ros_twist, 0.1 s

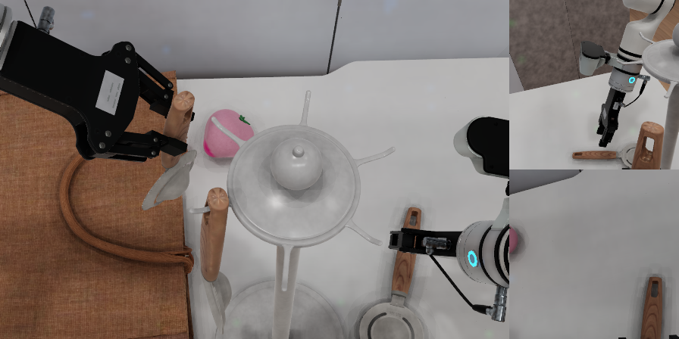R 377 -127 96, 40 16 -90, -12 -97 -22, 40. L 391 115 337, -10 -77 -63, -97 22 -11, 22. Camera 112 71 774, 48 -3 -88, -7 -100 0

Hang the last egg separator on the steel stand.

right_twist: {linear: {x: -0.001, y: -0.014, z: -0.064}, angular: {x: -0.26, y: 0.47, z: -0.43}}
right_gripper: {position: 0.042}
left_twist: {linear: {x: 0.000, y: 0.000, z: 0.000}, angular: {x: 0.00, y: 0.00, z: 0.00}}
left_gripper: {position: 0.000}
